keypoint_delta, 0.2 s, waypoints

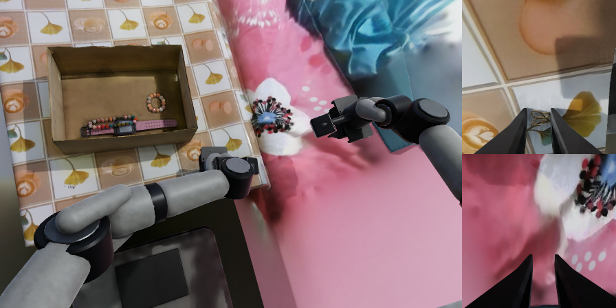R 434 623 262, -1 100 0, -34 0 94, 21. L 158 786 168, 1 100 0, 8 0 -100, 21. Camera 798, 26 93 27, 96 -27 0

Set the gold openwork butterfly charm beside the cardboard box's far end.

R500500500499500504502500496 L498503500498500504499500494
